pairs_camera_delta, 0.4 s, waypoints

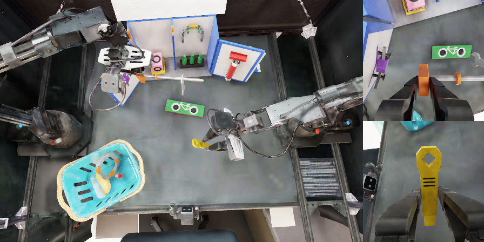R 77 74 635, -73 39 56, -12 -88 46, 19. L -133 -152 642, 17 28 94, 97 12 -21, 14. Camera 814, -1 -25 -97

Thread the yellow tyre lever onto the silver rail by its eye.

R: position x=+9 y=-49 z=-5 rotation rx=+1.7 ry=-9.3 rz=+7.8 grip=-12 | L: position x=+0 y=+0 z=+0 rotation rx=+0.0 ry=+0.0 rz=+0.1 grip=-14
